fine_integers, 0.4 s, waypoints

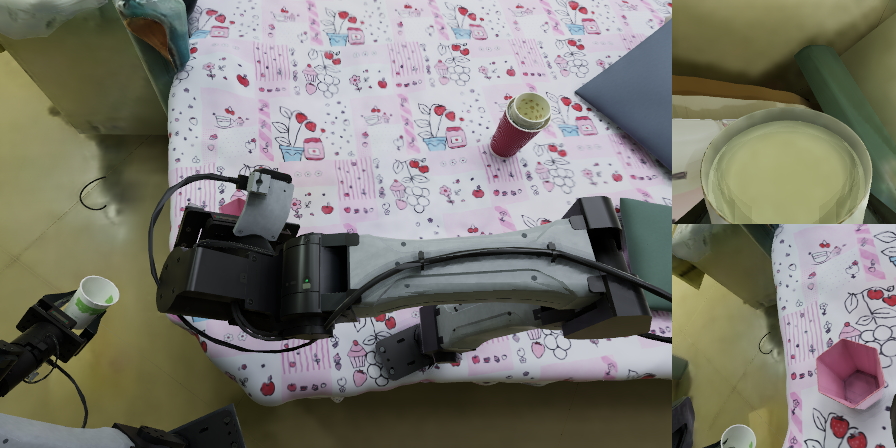R 247 29 689, 85 8 -52, -24 -83 -51, 97. L 311 337 397, 59 -44 -68, 79 48 38, 59. Camera 5 19 1161, 35 -23 -91, -39 -92 8
24685,2926,68861,-23738,6723,-13001,9728,31077,33657,39714,12929,19237,-521,5935

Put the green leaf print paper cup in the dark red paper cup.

24886,12362,66322,-22610,6812,-12393,9736,34376,29202,48997,11962,17565,-827,5862
